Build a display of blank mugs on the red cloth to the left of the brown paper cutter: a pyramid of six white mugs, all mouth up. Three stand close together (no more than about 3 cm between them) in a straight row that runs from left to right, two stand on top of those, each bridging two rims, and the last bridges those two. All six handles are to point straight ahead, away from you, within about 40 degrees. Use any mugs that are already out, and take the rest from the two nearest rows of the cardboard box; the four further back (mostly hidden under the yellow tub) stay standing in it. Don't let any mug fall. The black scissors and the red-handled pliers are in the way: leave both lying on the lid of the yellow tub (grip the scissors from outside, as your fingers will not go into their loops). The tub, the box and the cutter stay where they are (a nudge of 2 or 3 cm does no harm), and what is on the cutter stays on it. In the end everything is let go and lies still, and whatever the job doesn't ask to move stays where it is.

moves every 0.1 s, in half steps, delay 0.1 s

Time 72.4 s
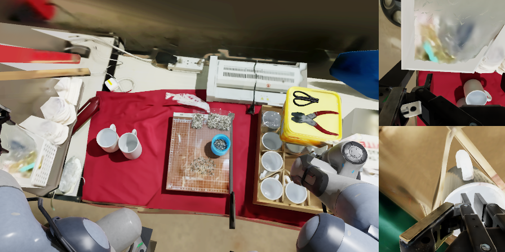C568 R624788321510599509435499576015e573645244 L359720329500600500501500600088e438641241

R508500508498500500540
R505502505498500500540
R502504501498500500540
R500502498498500500537
R498500499498500500525
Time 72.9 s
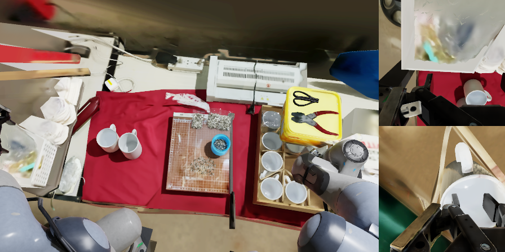C568 R625788322511599510435499576041e573645245 L359720329500600500501500600088e438641241

R496500499498500500521
R496500499498500500521
R496500499498500500521
R495500497498500500521
R497500497498500500521
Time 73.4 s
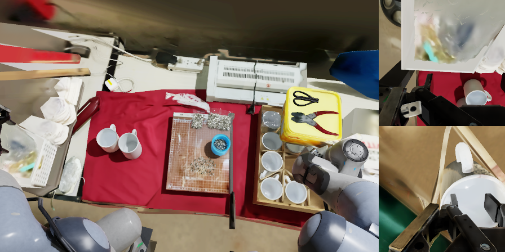C568 R625788322511599509436500576042e574645245 L359720329500600500501500600088e438641241

R497500497500498500521
R498500499500498500521
R498484499500498500521
R498468499501498498521
R495452497504498493521
R495438497507498486521
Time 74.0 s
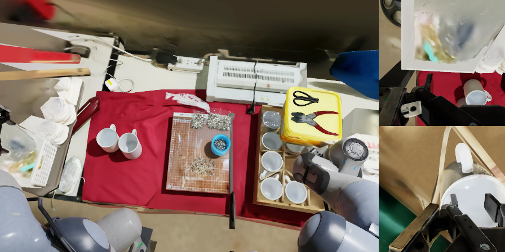C568 R625788322511599508436500576042e573645245 L359720329500600500501500600088e438641241

R495422495510500481521
R494412491513500478521
R490402484512502483521
R488398482511500487521
R487394480508500490521
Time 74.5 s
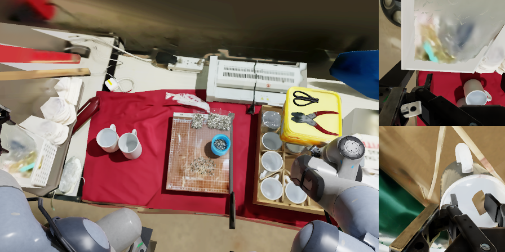C568 R625780324518598511435503576042e568643240 L359720329500600500501500600088e438641241

R485394481507502494521
R481396480506502501521
R475398479503500505521
R468404477499498515521
R462410478497496521521
